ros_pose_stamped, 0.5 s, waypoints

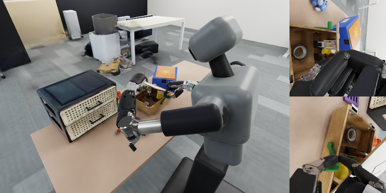R 319 -103 98, 54 40 -74, 74 18 64, 0, tips 24 38 155, 9 46 145, -2 34 79, -16 33 80, -26 24 71. L 421 -25 191, 21 -82 -53, -4 -55 83, 28, tips -23 23 161, -10 60 148, 2 34 81, 17 33 81, 27 23 72. Camera -56 613 679, 49 -64 -59, -80 -61 0
right_pose: {position: {x: 0.3189, y: -0.1034, z: 0.0976}, orientation: {x: 0.539, y: 0.761, z: 0.343, w: 0.111}}
right_gripper: {position: 0.0000}
right_thumb: {thumb_x: 0.0236, thumb_y: 0.0381, thumb_z: 0.1547}
right_index: {index_x: 0.0087, index_y: 0.0463, index_z: 0.1452}
right_middle: {middle_x: -0.0019, middle_y: 0.0340, middle_z: 0.0794}
right_ring: {ring_x: -0.0161, ring_y: 0.0333, ring_z: 0.0799}
right_little: {little_x: -0.0257, little_y: 0.0243, little_z: 0.0713}
left_pose: {position: {x: 0.4207, y: -0.0249, z: 0.1909}, orientation: {x: 0.875, y: 0.031, z: 0.102, w: 0.472}}
left_gripper: {position: 0.0277}
left_thumb: {thumb_x: -0.0233, thumb_y: 0.0232, thumb_z: 0.1611}
left_index: {index_x: -0.0103, index_y: 0.0599, index_z: 0.1480}
left_middle: {middle_x: 0.0016, middle_y: 0.0339, middle_z: 0.0810}
left_ring: {ring_x: 0.0170, ring_y: 0.0326, ring_z: 0.0806}
left_little: {little_x: 0.0266, little_y: 0.0233, little_z: 0.0718}

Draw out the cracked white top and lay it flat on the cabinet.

right_pose: {position: {x: 0.3189, y: -0.1034, z: 0.0978}, orientation: {x: 0.539, y: 0.761, z: 0.343, w: 0.111}}
right_thumb: {thumb_x: 0.0236, thumb_y: 0.0380, thumb_z: 0.1548}
right_index: {index_x: 0.0087, index_y: 0.0462, index_z: 0.1452}
left_pose: {position: {x: 0.4240, y: -0.0403, z: 0.1802}, orientation: {x: 0.876, y: 0.032, z: 0.103, w: 0.471}}
left_gripper: {position: 0.0354}
left_thumb: {thumb_x: -0.0234, thumb_y: 0.0237, thumb_z: 0.1609}
left_index: {index_x: -0.0103, index_y: 0.0594, index_z: 0.1479}
